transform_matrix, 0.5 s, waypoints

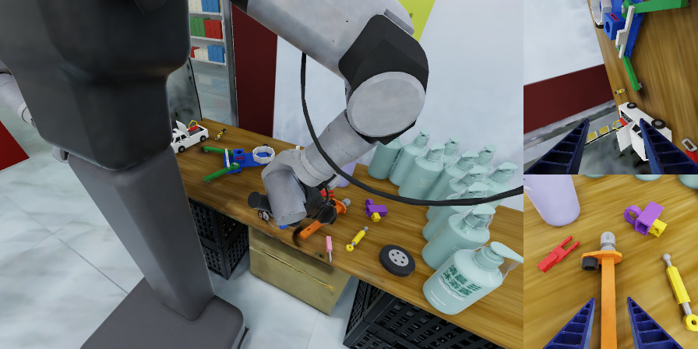R 226 -425 54, 68 -34 -65, -45 -89 0, 39. L 203 145 164, 86 -26 -44, -37 27 -89, 59. Camera -279 -440 585, 69 33 -64, 44 -90 1
right matrix: 0.584 -0.447 0.678 0.226 -0.288 -0.895 -0.342 -0.425 0.759 0.005 -0.651 0.054; gripper: 0.039
left matrix: -0.351 -0.371 0.860 0.203 -0.926 0.274 -0.260 0.145 -0.140 -0.887 -0.439 0.164; gripper: 0.059

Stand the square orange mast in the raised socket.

right matrix: 0.580 -0.446 0.682 0.257 -0.296 -0.895 -0.334 -0.436 0.759 -0.008 -0.651 0.022; gripper: 0.040
left gripper: 0.060
